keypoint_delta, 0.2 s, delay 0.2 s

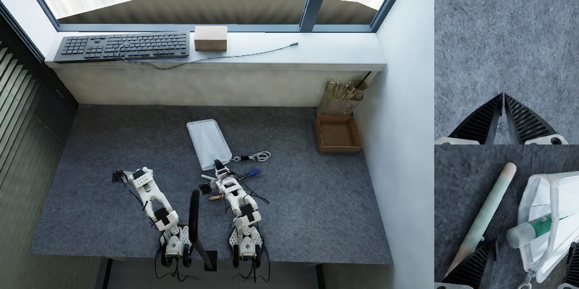R -8 896 375, -25 72 64, -27 -69 67, 54. L -255 848 324, -11 97 21, 0 -21 98, 0. Camera 927, -2 88 48, 100 2 0

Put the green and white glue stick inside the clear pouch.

R498504510502503498501497504 L497493503501499499501499499
